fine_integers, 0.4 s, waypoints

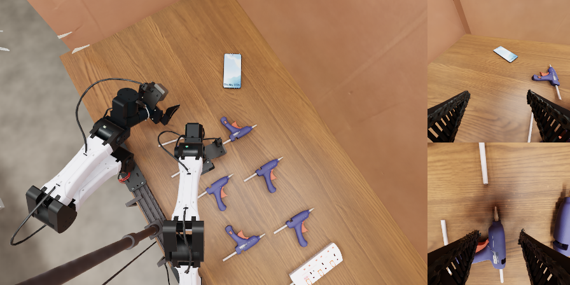R 259 120 36, 15 0 -99, -8 -100 -1, 61. L 259 346 168, 84 20 -51, 23 -97 0, 89. Camera 218 -18 999, 11 17 -98, 85 -52 1
25915,11988,3613,-31275,1232,-2313,6132,25871,34616,16786,-26176,-3106,-14915,8923

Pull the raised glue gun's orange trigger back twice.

26904,12338,6649,-30853,1159,-2475,6218,25860,34614,16786,-26175,-3108,-14913,8960
